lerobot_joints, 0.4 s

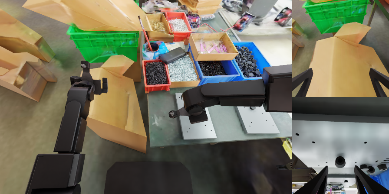R joints -60 33 107 -93 -47 20 84, 445 -209 53, 4 -43 -90, 100 9 0, 47. L joints 5 -8 0 92 1 1 -41, 600 269 108, 83 9 -55, 3 -99 -12, 99. Torso joints 42. Base. Camera 218 26 593, 52 0 -86, 0 -100 1
{"right_j1.pos": -59.5, "right_j2.pos": 33.5, "right_j3.pos": 106.8, "right_j4.pos": -93.4, "right_j5.pos": -46.7, "right_j6.pos": 19.7, "right_j7.pos": 84.1, "right_grip.pos": 47, "left_j1.pos": 5.2, "left_j2.pos": -8.5, "left_j3.pos": 0.3, "left_j4.pos": 92.3, "left_j5.pos": 1.5, "left_j6.pos": 0.9, "left_j7.pos": -41.4, "left_grip.pos": 99, "t1.pos": 41.7, "forward.pos": 0.0, "left.pos": 0.0, "turn_left.pos": 0.0}

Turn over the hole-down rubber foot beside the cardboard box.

{"right_j1.pos": -62.8, "right_j2.pos": 30.7, "right_j3.pos": 114.4, "right_j4.pos": -91.9, "right_j5.pos": -49.5, "right_j6.pos": 15.6, "right_j7.pos": 81.7, "right_grip.pos": 48, "left_j1.pos": 5.2, "left_j2.pos": -8.5, "left_j3.pos": 0.3, "left_j4.pos": 92.3, "left_j5.pos": 1.5, "left_j6.pos": 0.9, "left_j7.pos": -41.4, "left_grip.pos": 99, "t1.pos": 41.7, "forward.pos": 0.0, "left.pos": 0.0, "turn_left.pos": 0.0}
